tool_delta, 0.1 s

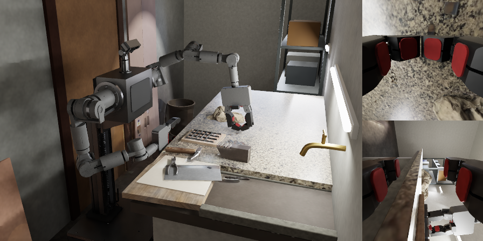R -26 788 2000, 41 0 91, 1 -100 0, 106. L 370 792 1965, 16 98 -8, -85 18 49, 1. Camera 798, 0 34 94, 100 0 0

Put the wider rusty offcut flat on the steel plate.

R500500500 L501500503499500500499
